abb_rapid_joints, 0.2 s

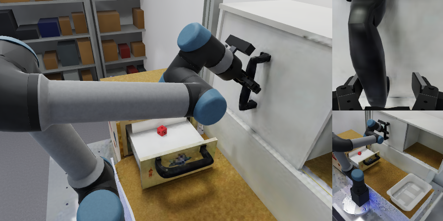R joints -180 -106 117 -153 -90 0, 526 133 434, 79 0 -62, 0 -100 0, 58. Camera 40 -358 768, 30 77 -57, 93 -37 0
MoveAbsJ [-180.3,-105.5,117.0,-153.2,-89.7,-0.2], vmax, fine, tool0;
g_MoveTo 58.0;

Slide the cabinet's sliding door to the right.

MoveAbsJ [-184.8,-106.8,118.3,-153.1,-86.4,-2.8], vmax, fine, tool0;
